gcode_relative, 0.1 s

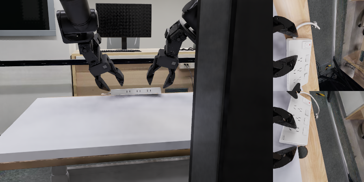R 546 -52 40, 49 16 -86, -10 -96 -24, 55. L 576 128 31, 47 -45 -75, -29 -89 36, 56. Camera -459 200 242, 96 -15 -22, -16 -99 0

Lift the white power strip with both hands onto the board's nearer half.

T1 G91 G1 X-0.4 Y1.1 Z-2.8 A0.0 B0.0 C0.0 S55.1
T2 G91 G1 X-0.8 Y-0.7 Z-2.4 A0.3 B-0.1 C-0.2 S54.9
